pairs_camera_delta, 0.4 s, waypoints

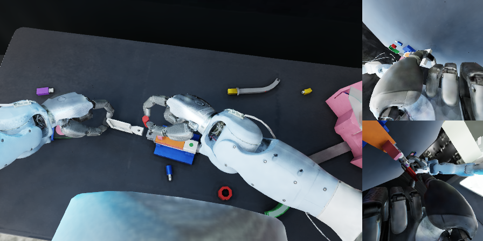R -80 -2 678, -84 26 49, 7 93 -36, 12, tips -49 -83 194, -46 -101 194, -27 -76 98, -7 -80 92, 11 -87 83. L -203 6 773, 52 39 76, 22 -92 32, 18, tips -45 83 194, -45 111 195, -22 76 100, -3 78 94, 16 85 83. Camera 773, 0 -33 -94

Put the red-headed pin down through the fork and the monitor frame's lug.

R: position x=-1 y=+11 z=+5 rotation rx=+0.1 ry=-0.2 rz=+0.1 grip=-12 | L: position x=+6 y=+6 z=+11 rotation rx=+0.2 ry=+0.0 rz=+0.0 grip=-18 thumb thumb_x=+0 thumb_y=+0 thumb_z=+0
